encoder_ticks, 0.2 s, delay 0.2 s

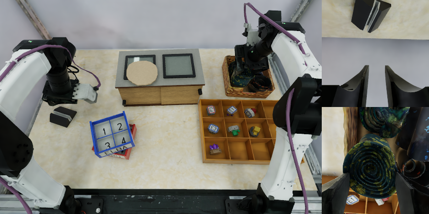R joints -4 129 124 -61 -4 -8, 506 -339 117, 40 4 -92, 7 -100 -1, 64. L joints 0 104 94 -79 -17 87, 339 385 165, 0 30 -96, -100 -3 -1, 25. Camera -5 -5 709, 50 2 -87, 0 -100 -2
2002,3520,3461,1354,2006,1955,64,2044,3236,3116,1144,1851,3034,25

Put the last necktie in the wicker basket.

2006,3534,3393,1424,2009,1945,23,2028,3169,3044,1200,1931,2760,26
